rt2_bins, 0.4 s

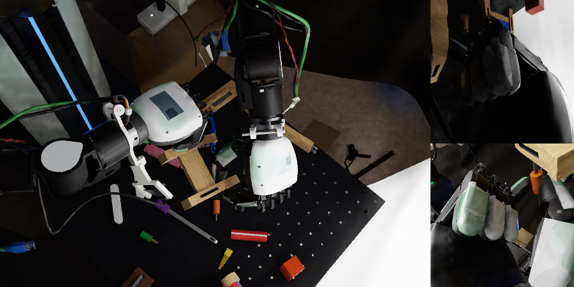R 354 9 195, -47 39 -79, -34 -91 -24, 10, tips 39 89 67, 39 54 71, 24 75 5, 40 72 -8, 55 70 -20. L 479 -2 140, -40 -72 -57, 92 -30 -27, 14, tips 19 -91 79, 18 -50 80, 14 -73 18, 31 -73 7, 48 -74 -3. Camera 647 -201 913, -28 30 -91, 73 68 0

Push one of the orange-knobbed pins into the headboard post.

0 132 127 127 128 128 128 254 128 128 128 128 128 128 128 128 128 128 128 128 128 128 128 128 128 128 128 128 128 255 128 128 128 128 128 128 128 128 128 128 128 128 128 128 128
